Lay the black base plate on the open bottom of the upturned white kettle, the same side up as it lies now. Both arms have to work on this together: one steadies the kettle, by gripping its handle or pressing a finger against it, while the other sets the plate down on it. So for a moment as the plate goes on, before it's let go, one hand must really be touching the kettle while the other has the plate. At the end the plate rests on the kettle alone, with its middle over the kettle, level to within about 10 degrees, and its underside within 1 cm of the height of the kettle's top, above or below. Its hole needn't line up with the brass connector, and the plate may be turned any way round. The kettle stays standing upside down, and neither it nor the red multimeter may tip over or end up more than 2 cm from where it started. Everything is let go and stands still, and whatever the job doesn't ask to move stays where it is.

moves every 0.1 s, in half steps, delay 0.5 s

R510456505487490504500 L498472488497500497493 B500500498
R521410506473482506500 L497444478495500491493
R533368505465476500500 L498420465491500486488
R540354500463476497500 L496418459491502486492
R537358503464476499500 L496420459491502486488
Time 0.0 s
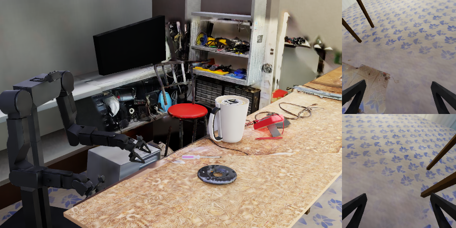C520 R427772661577554466471483406099e313748689 L466773792583552483469518407100e355749834

R532368509465476502500 L498420465491500486493
R531368507465476500500 L497418463491500486489
R531366505464478499500 L500414460493502485493
R527368506465478500500 L501410462493502485488
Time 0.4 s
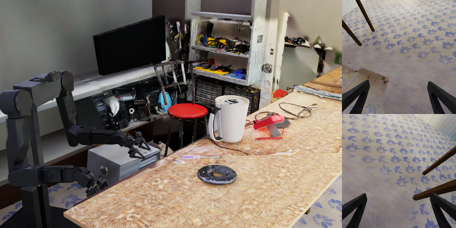C520 R429759663578554468485467407099e315746682 L465764788586548481470516406086e355750832

R528370510465476502500 L500410465491500486493
R528368508465476500500 L499412463491500484489
R527368506465478500500 L498414461491502484493
R527374506465480502500 L497416463491502486488
